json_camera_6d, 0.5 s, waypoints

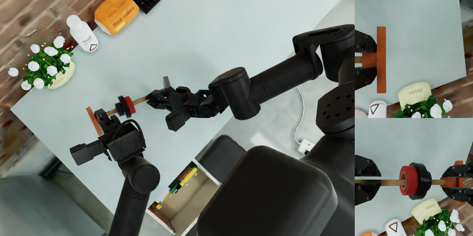R -92 -69 937, -79 -9 61, -26 -85 -46, 12. L -249 -1 899, -49 -29 82, -26 -85 -46, 24. Camera 998, 0 -17 -99
{"right": {"position": [-0.092, -0.069, 0.937], "rotation": [-0.562, 0.518, -0.645, -0.259, -0.851, -0.457], "gripper": 0.012}, "left": {"position": [-0.249, -0.001, 0.899], "rotation": [-0.834, 0.438, -0.335, -0.262, -0.849, -0.459], "gripper": 0.024}}

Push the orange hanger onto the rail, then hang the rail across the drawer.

{"right": {"position": [-0.096, -0.065, 0.933], "rotation": [-0.548, 0.516, -0.659, -0.257, -0.853, -0.454], "gripper": 0.000}, "left": {"position": [-0.240, -0.005, 0.901], "rotation": [-0.855, 0.410, -0.317, -0.245, -0.858, -0.451], "gripper": 0.000}}
